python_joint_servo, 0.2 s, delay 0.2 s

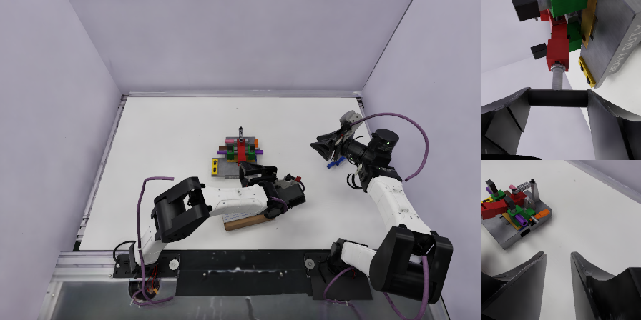R joints -14 69 41 10 -57 -18, 345 -247 210, 69 70 -19, 71 -71 0, 27. L joints -71 122 87 -43 -68 21, 283 -10 117, 90 24 -36, -37 3 -93, 66. Camera -109 13 853, 51 -1 -86, -1 -100 1
right.servo_j([-0.248, 1.210, 0.711, 0.173, -0.999, -0.310])
right.gripper.move(0.027)
left.servo_j([-1.247, 2.131, 1.522, -0.743, -1.195, 0.358])
left.gripper.move(0.066)

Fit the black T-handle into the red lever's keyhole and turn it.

right.gripper.move(0.026)
left.servo_j([-1.217, 2.068, 1.475, -0.655, -1.132, 0.249])
left.gripper.move(0.025)
